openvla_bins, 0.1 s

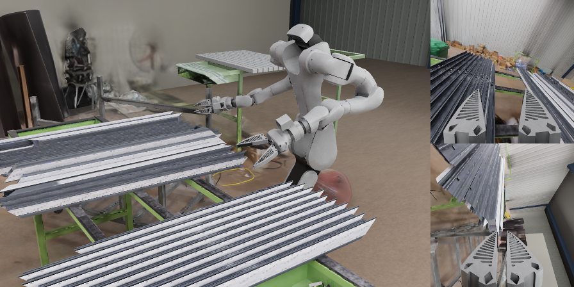R -115 -215 2668, -92 10 39, -17 -97 -15, 23. L 124 46 1683, -88 44 -18, -44 -60 67, 119. Camera 955, 0 -94 -34

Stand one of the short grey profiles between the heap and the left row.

120 130 148 134 129 133 48 128 128 128 128 128 128 253
